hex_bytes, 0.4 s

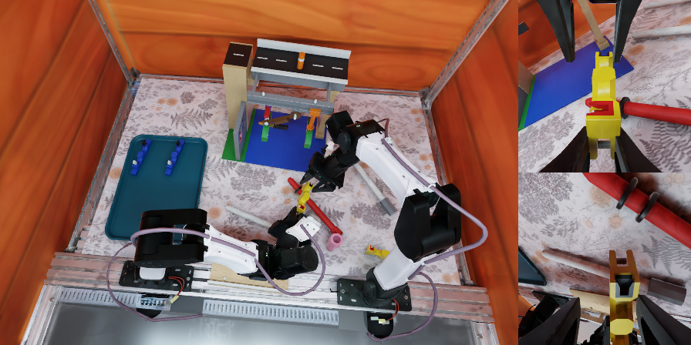R 155 807 389, -49 86 -13, 82 40 -41, 41. L 119 831 314, 33 26 91, 82 39 -41, 18. Camera 940, 1 88 47, 100 -2 0

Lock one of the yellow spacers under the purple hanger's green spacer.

9298EB5B17FCB0761589E7B6642ABD9F77F5555FFF
